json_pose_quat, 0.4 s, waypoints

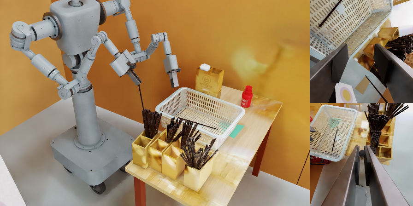R 596 -70 431, 58 22 -78, 31 -95 -4, 7. L 650 204 305, 50 -29 -81, 67 -46 58, 45. Base. Camera 1578 -1118 1272, -52 64 -56, 77 64 0
{"right": {"position": [0.596, -0.070, 0.431], "rotation": [0.070, -0.934, -0.142, -0.322], "gripper": 0.007}, "left": {"position": [0.650, 0.204, 0.305], "rotation": [0.261, 0.839, 0.449, 0.161], "gripper": 0.045}, "base": [0.000, 0.000, 0.000]}

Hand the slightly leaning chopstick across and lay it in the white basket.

{"right": {"position": [0.592, 0.029, 0.402], "rotation": [0.133, -0.849, -0.181, -0.478], "gripper": 0.000}, "left": {"position": [0.627, 0.172, 0.348], "rotation": [0.319, 0.791, 0.509, 0.117]}}
